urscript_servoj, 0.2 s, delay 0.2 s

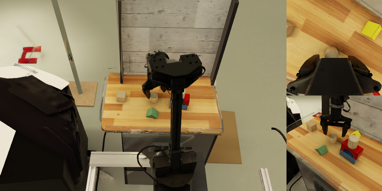R joints 10 13 26 2 51 -21, 295 45 51, 0 -1 -100, 49 -87 1, 55. Camera -298 70 809, 60 2 -80, 2 -100 0
servoj([0.1819, 0.2258, 0.4567, 0.0382, 0.8826, -0.3714])
rq_move(2)

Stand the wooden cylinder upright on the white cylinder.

servoj([0.1919, 0.2234, 0.4558, 0.0391, 0.8847, -0.3649])
rq_move(0)
